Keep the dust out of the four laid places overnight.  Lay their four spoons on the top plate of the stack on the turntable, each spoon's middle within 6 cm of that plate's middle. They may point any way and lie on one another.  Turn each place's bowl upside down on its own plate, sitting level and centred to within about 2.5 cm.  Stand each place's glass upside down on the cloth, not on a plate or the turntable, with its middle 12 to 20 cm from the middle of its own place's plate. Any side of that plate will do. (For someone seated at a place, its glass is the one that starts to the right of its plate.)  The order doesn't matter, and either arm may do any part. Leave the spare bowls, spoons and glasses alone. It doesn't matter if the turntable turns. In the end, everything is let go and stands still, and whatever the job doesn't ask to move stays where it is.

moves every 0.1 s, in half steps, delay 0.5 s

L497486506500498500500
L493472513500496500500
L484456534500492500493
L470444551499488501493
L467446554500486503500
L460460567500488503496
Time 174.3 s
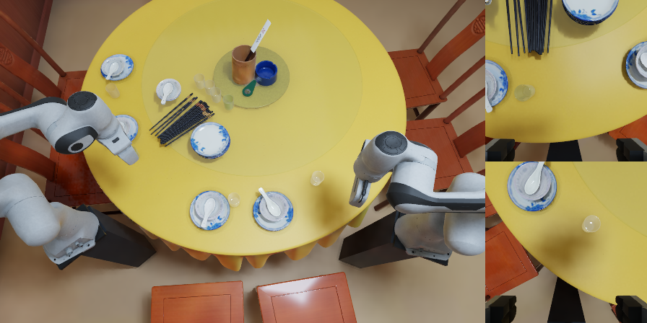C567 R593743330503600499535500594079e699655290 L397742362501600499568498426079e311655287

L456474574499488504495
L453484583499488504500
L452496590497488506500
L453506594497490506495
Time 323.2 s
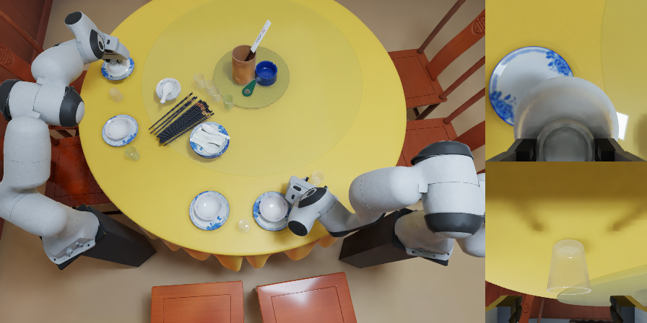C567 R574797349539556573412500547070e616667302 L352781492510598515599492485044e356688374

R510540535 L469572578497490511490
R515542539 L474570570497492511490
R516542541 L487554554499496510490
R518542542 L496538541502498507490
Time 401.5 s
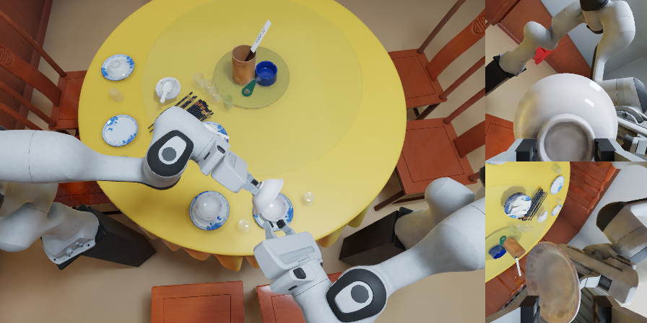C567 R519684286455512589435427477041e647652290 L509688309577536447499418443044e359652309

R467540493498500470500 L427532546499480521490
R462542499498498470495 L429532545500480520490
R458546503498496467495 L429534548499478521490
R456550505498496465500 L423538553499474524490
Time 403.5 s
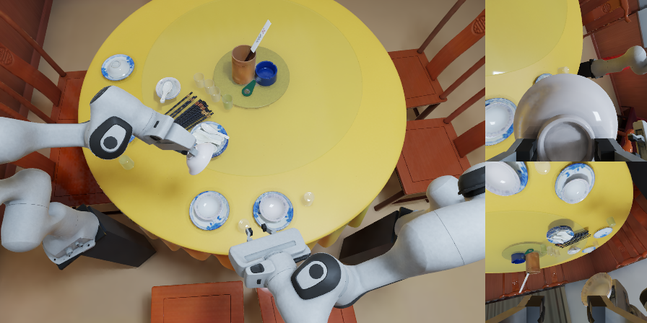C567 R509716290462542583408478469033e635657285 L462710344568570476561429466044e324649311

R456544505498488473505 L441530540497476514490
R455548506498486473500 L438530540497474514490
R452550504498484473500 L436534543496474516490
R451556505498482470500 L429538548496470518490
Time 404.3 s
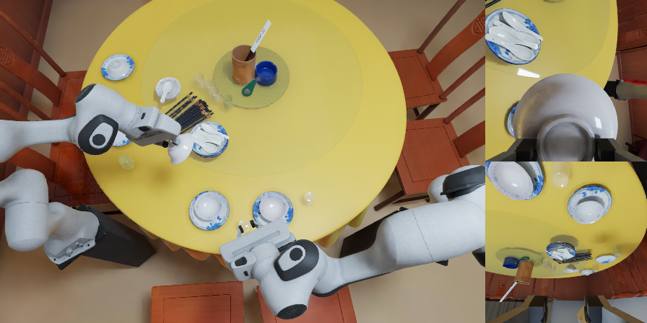C567 R501730295465553577410502457029e628662285 L444722358561578488578438488044e316651306

R455548503497484477500 L441530540496476516490
R453552505497484475500 L441532540496474516490
R451554505497482475500 L437534542496474516490
R448560508497478472500 L431540548495470517490
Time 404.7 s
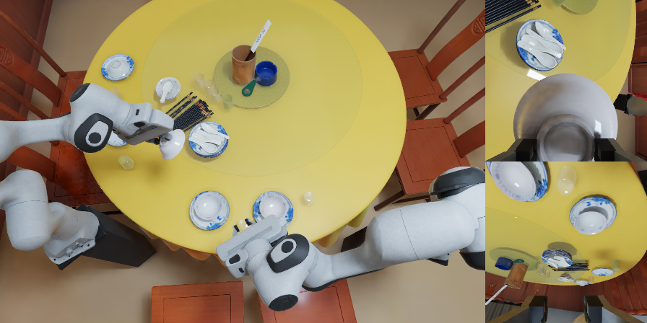C567 R498738297465558574414512450029e623664285 L435728364557582493582443500044e315651304

R453550505497482477500 L443534539497476514490
R452554506497480477500 L441536540496474516490
R451556505495478476500 L440540545496472516490
R448562508495476473500 L433544552495468517490
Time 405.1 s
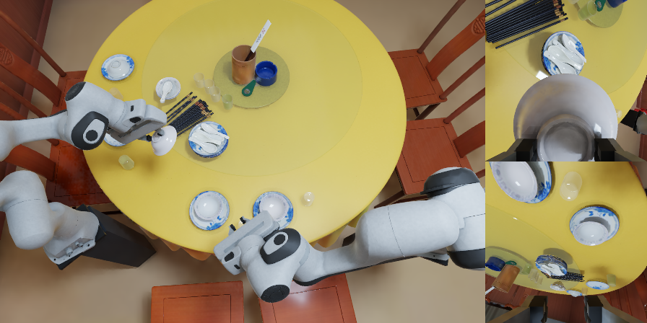C567 R494745299467563570420521444029e619667285 L426734370552585497585449513044e315651301

R453552505495482479500 L448538545496474516490
R452554506495480479500 L447542549496474516490
R449558506495478479500 L446546550495472517490
R448564508495474476500 L437552559496468518490
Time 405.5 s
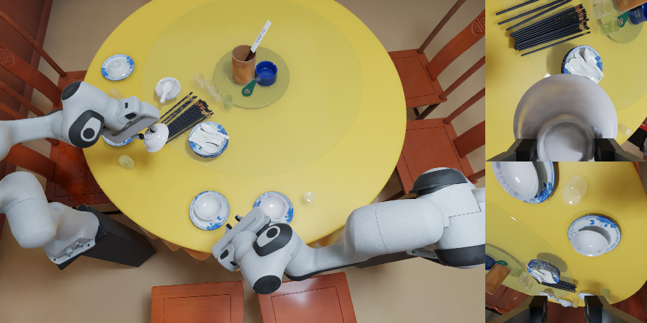C567 R490752301468567567428528437029e615671287 L417739376547588500585454525044e316651300

R453554508495480479500 L448544550496474516490
R453558508494478480500 L448546553497474514490
R451560508494476480500 L446548556497472517490
R448566508494472477500 L437554562497468517490
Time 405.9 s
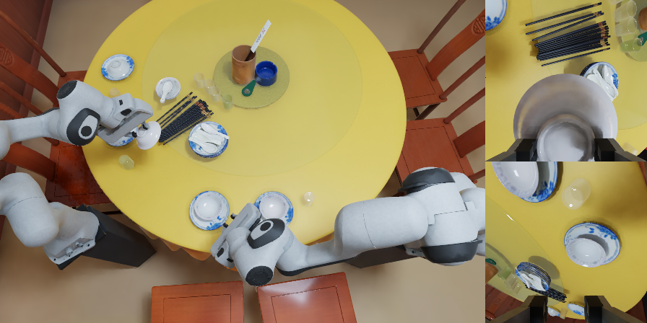C567 R487759304469572563438534430029e610675288 L409745381542591502584460538044e318651299

R455554506495478482500 L448546553499474516490
R452558506495476482500 L447548555497474514490
R451562508494474480500 L446552556496470516490
R448568508493472479500 L439558563496468518490
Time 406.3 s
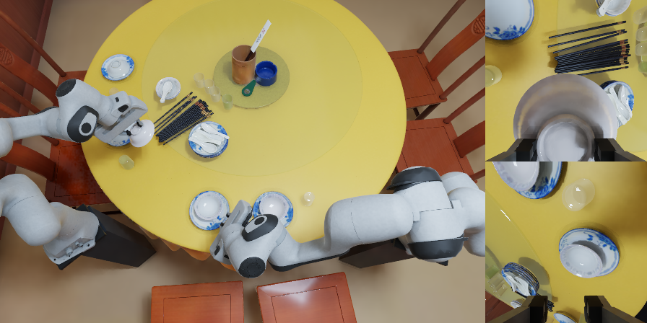C567 R484765306470575559447538424029e606679290 L402750386537593503581466548044e321650300

R453558508493478485500 L451546556499474516490
R452562509493476485500 L451548559497474514490
R452564509493472485500 L450550563496472516490
R452570509493470482500 L442558569495468517490
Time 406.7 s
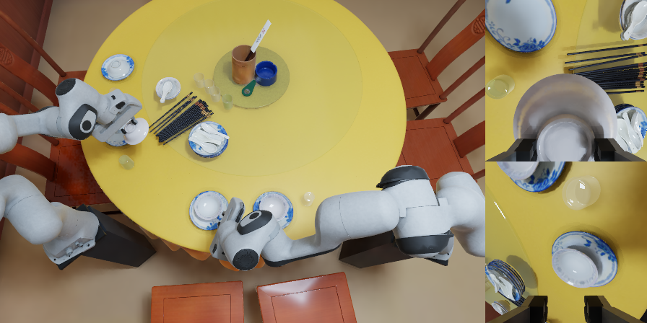C567 R480773308471579554461542418029e602684294 L393757392531595505574473561044e326649303

R458558506493476485500 L453546560497474514490
R458560506493476485500 L451552562496474516490
R458562506491474486500 L450556563497472517490
R458566506491472486500 L443564567496468518490
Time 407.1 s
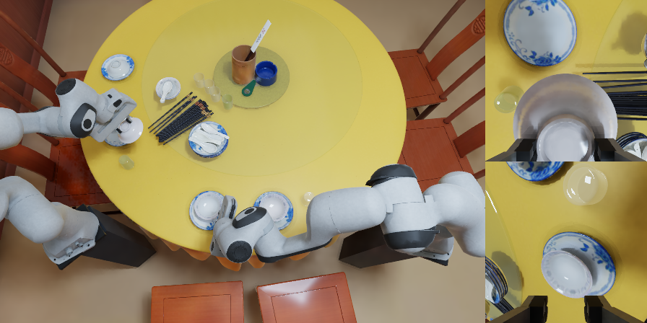C567 R476781310472582549474543414029e598690297 L385764397525597505567479571044e330649308

R462554505493478490500 L456552557497476514490
R466548503494482492500 L454558559496474516490
R469540500493484493500 L453564560496472516490
R472536498493484493500 L449570564496468518490
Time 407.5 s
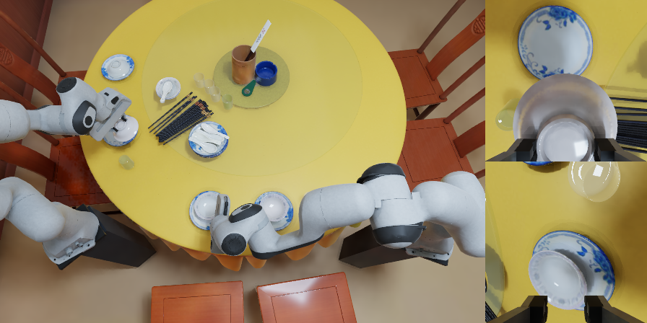C567 R473788312474586545487543411029e594696300 L377770402520598505557485580044e334649315

R475528498494488494500 L457558556497476514490
R479522499496492496500 L464560551497478514490
R482518496496494499500 L470558546497480514490
R484516496496496499500 L472556543499480513490
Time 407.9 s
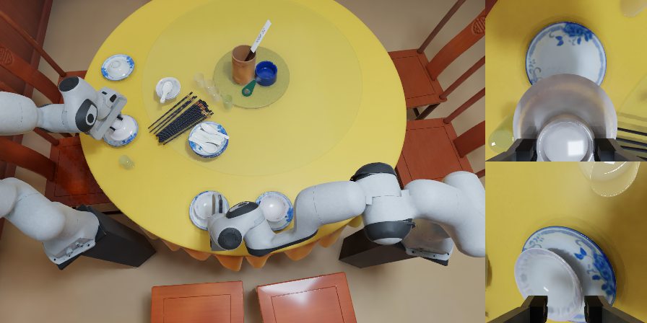C567 R471795314474588541498542409029e592702303 L370778407514599504547490588044e339650323

R486514495496496499500 L474552541499482513490
R484514496496496499500 L477546539500484511490
R486512497 L482538536500486508490
R489510500 L485534533502488507490
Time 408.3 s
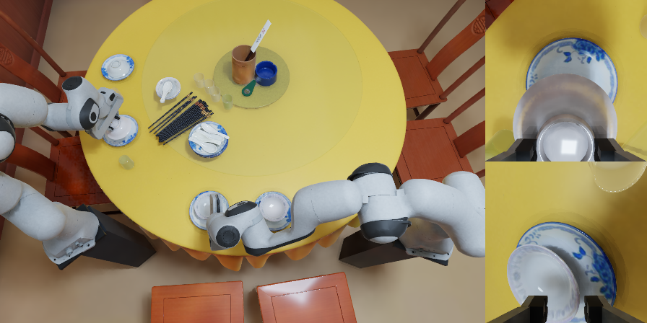C567 R469797314475589539503541409029e591705304 L364785412509600502536495593044e344652331

R493504502 L488530530502490507490
L488530527502490507490
L488530527500490506490
R501496499 L489530526500490506490
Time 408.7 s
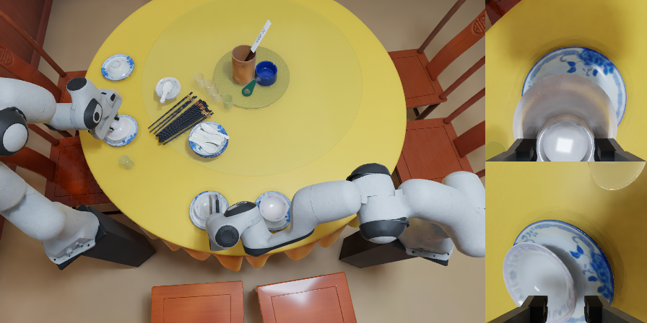C567 R469798314475589538504540408029e590706304 L361791414505600500528498596044e347655337

R503496497 L492526526501492504490
R504498499 L493520524501494504490
R506498500 L495516523503496503490
R506498500 L496514521503496503490
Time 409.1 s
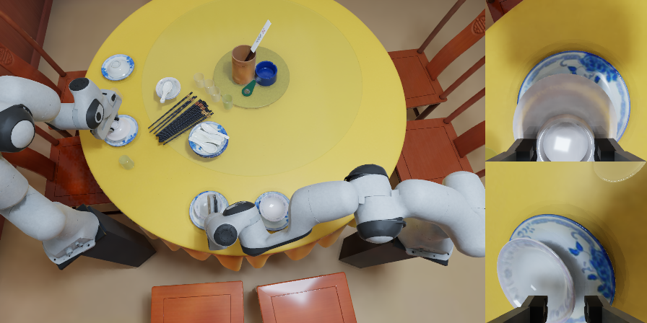C567 R467799314474589537505539408029e590709305 L360794416502600500524500597044e349657340

R506498500 L495512520
R506498500 L495512520
R506498500 L495510517
R506498500 L497510511
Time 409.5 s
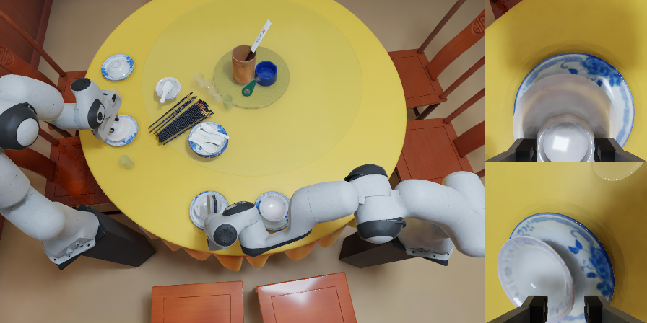C567 R467799314474589536505539408029e590709305 L359796416502600499522501598044e350658342

R506498500 L499506507
R503498500
R503498500
L503496497
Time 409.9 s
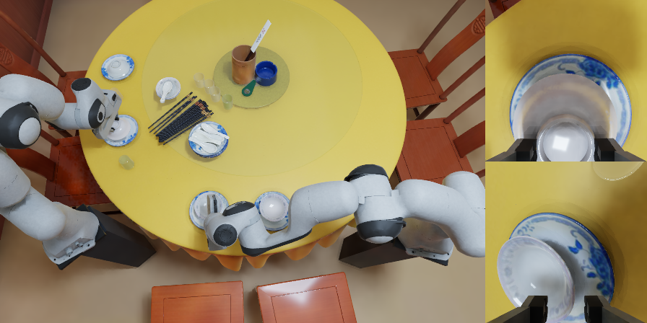C567 R467799314474589536505539408029e590709305 L359796418501600500521500598044e351658343

L503496497
L503496497
L501496496
L501496496
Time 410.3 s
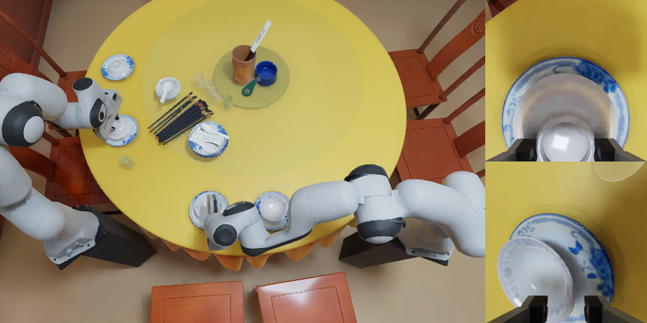C567 R467799314474589537504539408029e590709305 L358798419500600500520500598044e352660345

L500496497
L500496497
L500496497
L500496497
L500496497
L500496497
L500498497
L499498496
L500500494
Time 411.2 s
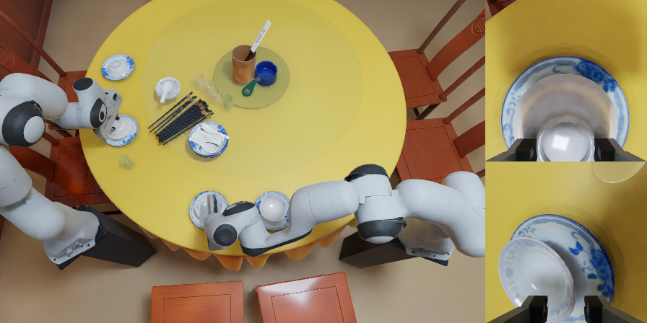C567 R467799314474589537505539408029e590708305 L359798419500600500520500598044e352660345

L500500494
hold
hold
hold
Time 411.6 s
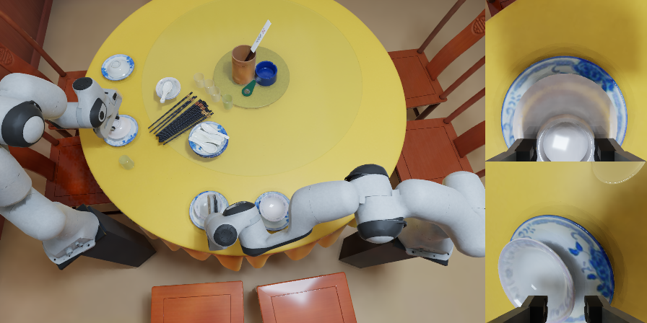C567 R467799314475589537505539408029e590708305 L359797419500600500520500598044e352659345

hold
hold
R496504499 L501506501
R493510499 L501512501
R487520502 L501524501501500501490
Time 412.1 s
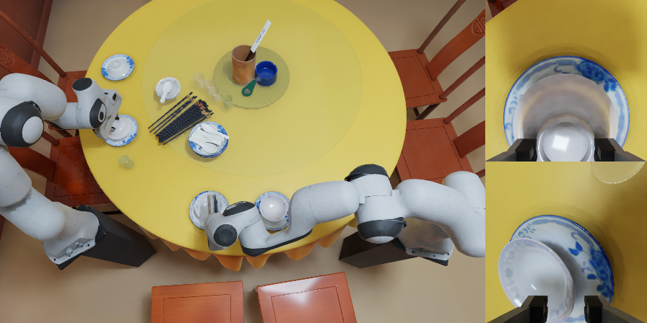C567 R467799314475589537505539408029e590708305 L359797419500600500520500598043e351659345

R482532505 L500534503
R477542509 L499542504
R473550513 L497548506501502504490
R471550516 L496544507
R468548519 L496538510
R469540517500498506496 L496528513
R471532516 L496520513
R473524513499498504494 L496516516501504501514
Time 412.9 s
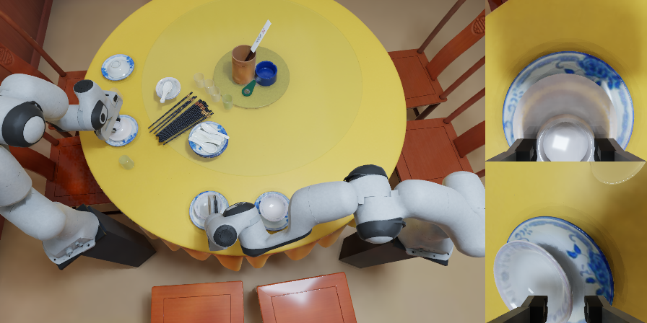C567 R468801314475590537505539408029e589710305 L360799418501600501519499598044e352660346

R473520510 L496516516501504501514
R475516509 L497516514501504501512
R476516510 L497516511
R479514510 L499514510
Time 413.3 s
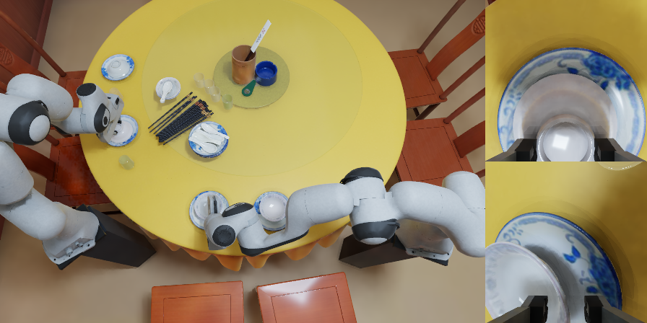C567 R467806315476590537504539408025e588715305 L359803417500600501519499598043e354662348

R480514509 L500510506
R482514510499498501478 L501504504
R483514509499498501478
R483510509499498501491
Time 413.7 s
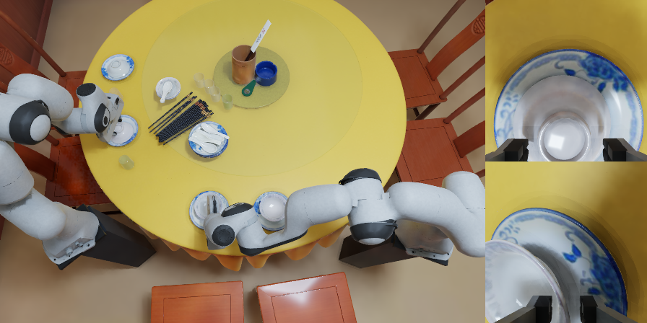C567 R466807316475589537504539408022e588717305 L359803418500600501520499598056e354662348

R487514504497498503492 L499496499
R490514504497500503492 L500496497
R490514504 L500496497
R492514503 L500496497
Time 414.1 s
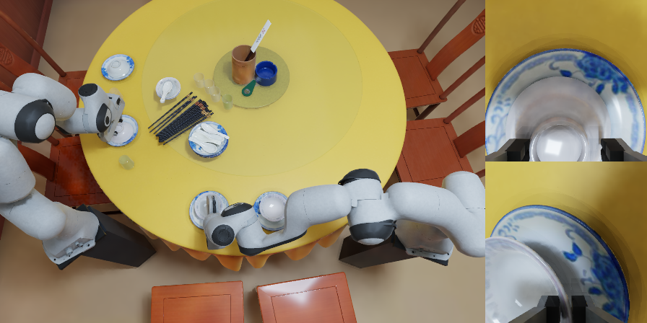C567 R465808316475589537504540408009e588718305 L359805419499600501521499598055e355663350

R492514503 L500496497
R492514503 L500496497
R492510503 L500496497
R492506503 L500496497
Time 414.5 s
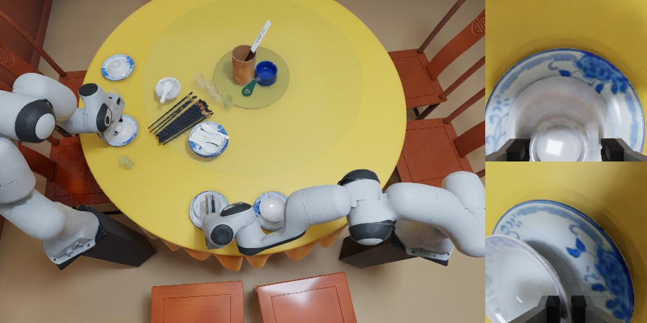C567 R464808316475589538505540409008e588719305 L359805419499600501521499598055e355664350

R492490503 L500496497
R492476503 L500496497
R492460503 L500496497
R494450503 L500496497
R496444501
R497446497497500500494 L499498496
R500452494497500500495 L499500496
R503454494497500500495 L499500496
R503454497
R504452499
R506452500
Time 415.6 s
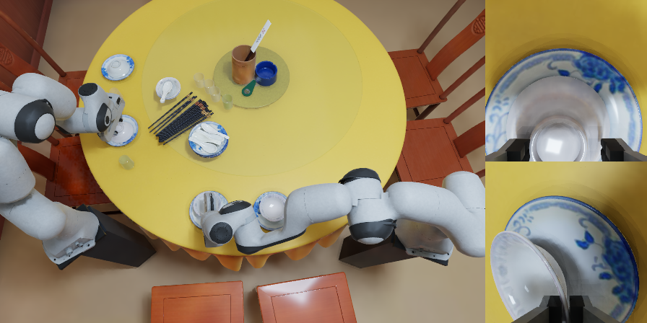C567 R463804317474589538504540409005e588718305 L359805419499600502521499598055e355663350

R506456500
R508462500
R508468500
R510472498
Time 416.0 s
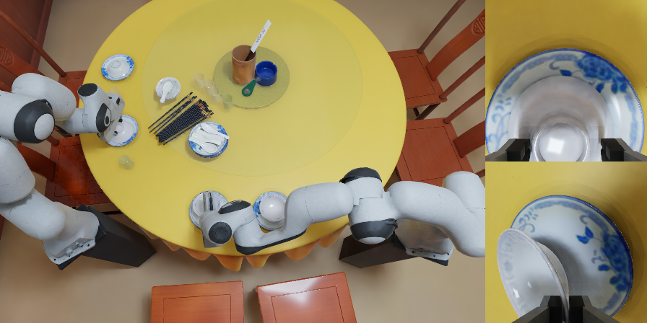C567 R462801317473589538504540408005e588716305 L359805419499600501521499598055e355663350

R508474497
R507474498
R507474498
R506480500
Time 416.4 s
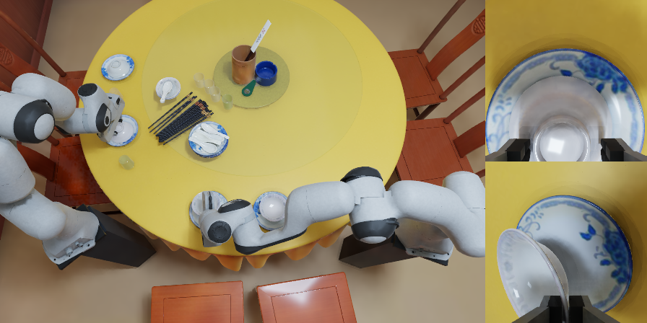C567 R462798317473589538504540408005e588715306 L359805419499600501520499598055e355663350

R506490500
hold
R500506500
R497508500
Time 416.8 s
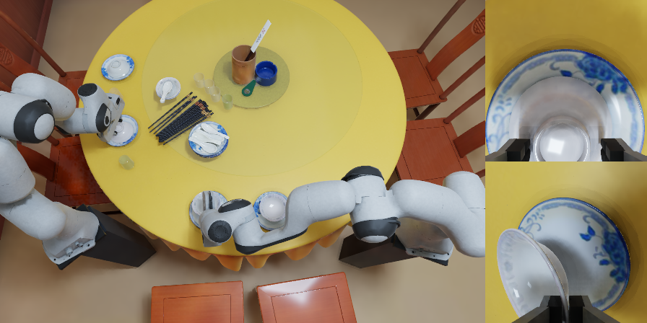C567 R463797317473589537504539408005e589713306 L359805419499600501520499598055e355663350

R496504501
R494502500
R494502500
R494502500
